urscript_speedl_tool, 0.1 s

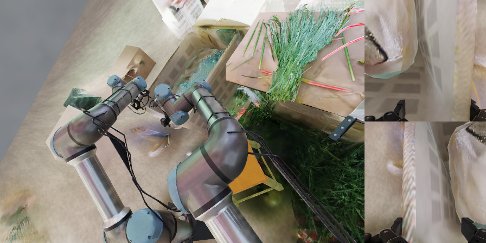R -591 791 542, -45 89 8, 63 25 73, 87. L -828 790 746, -10 99 9, -65 0 -76, 88. Camera 1134, -49 73 47, 83 56 0

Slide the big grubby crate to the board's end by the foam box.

speedl(in_tool([0.002, 0.034, -0.009, 0.00, 0.00, 0.00]), a=5) # right
rq_move(1) # right
speedl(in_tool([0.002, -0.036, -0.001, 0.00, 0.00, 0.00]), a=5) # left
rq_move(0) # left
